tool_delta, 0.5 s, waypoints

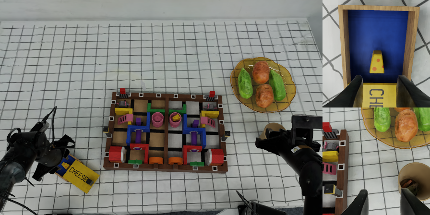R 313 625 218, 5 74 67, 100 0 -6, 27. L -303 794 175, -1 100 3, 51 -2 86, 28. Camera 866, 2 91 42, 100 -2 0

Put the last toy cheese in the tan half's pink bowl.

R500500500500500500501 L499497515502499498499
